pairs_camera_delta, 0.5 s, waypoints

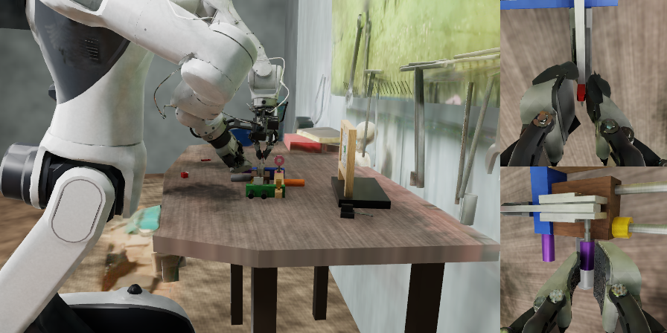R -14 3 1192, 52 62 58, -5 70 -71, 11. L 39 -31 1323, -3 100 -3, -100 -3 7, 6. Camera 336, 0 -97 -24

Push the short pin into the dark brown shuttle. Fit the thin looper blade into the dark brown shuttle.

R: position x=+6 y=+0 z=+0 rotation rx=-0.1 ry=+0.2 rz=-0.2 grip=-11 | L: position x=+0 y=-1 z=+0 rotation rx=+0.6 ry=+0.2 rz=-0.4 grip=-6
